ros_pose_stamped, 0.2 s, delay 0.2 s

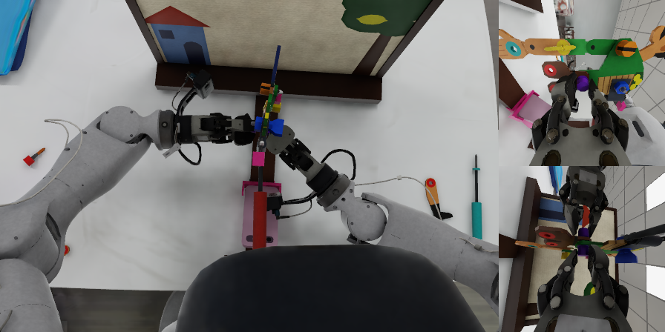R 407 -15 193, 66 74 12, -23 6 97, 19. L 421 32 194, 5 -100 0, 3 0 100, 20. Camera 193 31 1072, 17 0 -99, 1 -100 0
right_pose: {position: {x: 0.4072, y: -0.0147, z: 0.1926}, orientation: {x: 0.168, y: 0.643, z: 0.666, w: 0.338}}
right_gripper: {position: 0.0193}
left_pose: {position: {x: 0.4209, y: 0.0325, z: 0.1943}, orientation: {x: 0.708, y: 0.029, z: 0.007, w: 0.706}}
left_gripper: {position: 0.0201}

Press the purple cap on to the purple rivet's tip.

right_gripper: {position: 0.0000}
left_pose: {position: {x: 0.4201, y: 0.0306, z: 0.1944}, orientation: {x: 0.707, y: 0.027, z: 0.004, w: 0.706}}
left_gripper: {position: 0.0000}
